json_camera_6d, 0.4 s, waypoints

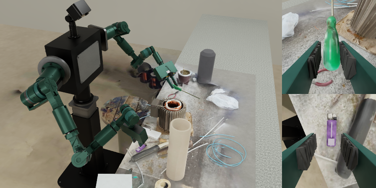R -17 264 1425, 19 65 74, 75 38 -53, 38. L 228 -59 1782, 50 86 -14, -80 39 -46, 28. Camera 1086, 0 -83 -56
{"right": {"position": [-0.017, 0.264, 1.425], "rotation": [0.627, -0.657, 0.418, 0.755, 0.381, -0.534], "gripper": 0.038}, "left": {"position": [0.228, -0.059, 1.782], "rotation": [0.342, -0.344, -0.875, -0.797, 0.387, -0.464], "gripper": 0.028}}

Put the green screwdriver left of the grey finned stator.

{"right": {"position": [-0.017, 0.263, 1.424], "rotation": [0.629, -0.657, 0.416, 0.753, 0.383, -0.535], "gripper": 0.038}, "left": {"position": [0.293, -0.029, 1.862], "rotation": [0.559, -0.337, -0.758, -0.603, 0.463, -0.650], "gripper": 0.000}}
